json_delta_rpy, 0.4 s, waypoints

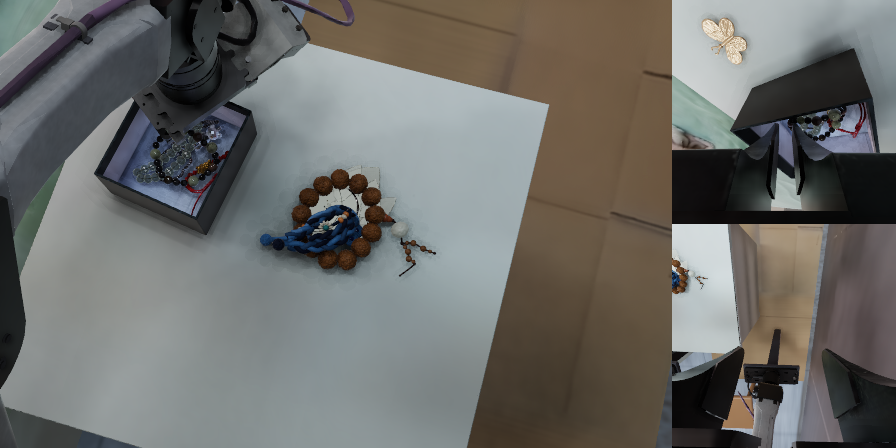R 272 -272 305, 47 1 -88, 2 -100 0, 87. L 380 229 43, 13 11 -98, -60 -78 -17, 14. Camera 144 -1 755, 25 7 -97, 27 -96 0

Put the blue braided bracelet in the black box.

{"right": {"position": {"x": -0.2, "y": 0.1, "z": 0.1}}, "left": {"position": {"x": -19.5, "y": -28.2, "z": 57.8}, "rotation": {"roll": -4.8, "pitch": -0.7, "yaw": -1.8}, "grip": 0.24}}
